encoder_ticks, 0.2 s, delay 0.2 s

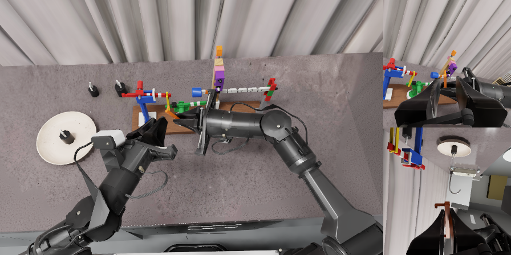R joints 27 86 -81 71 50 93, 313 31 280, 26 92 -28, -96 23 -14, 5. L joints -59 61 -67 61 41 -91, 271 73 334, 89 -42 -19, -28 -82 49, 23. Camera 2 9 852, 45 -1 -89, -3 -100 0
2354,3032,1123,2855,2622,3105,5,1374,2742,1281,2741,2514,1014,23

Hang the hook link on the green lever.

2360,3035,1093,2850,2602,3212,0,1374,2742,1281,2741,2514,1019,24
